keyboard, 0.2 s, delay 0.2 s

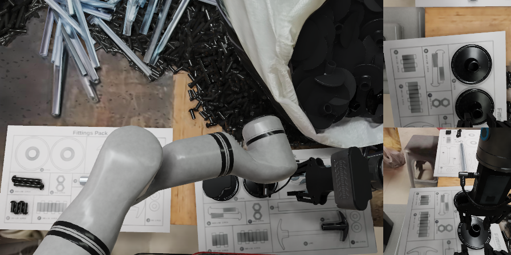R 206 950 114, -60 80 0, -4 -3 100, 30. L 148 971 128, 12 99 -1, 2 1 100, 30. Camera 1034, 0 97 24, 100 0 0

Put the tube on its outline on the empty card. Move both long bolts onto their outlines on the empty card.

R> a21 f1 i1 j1 L> a17 r5 w2
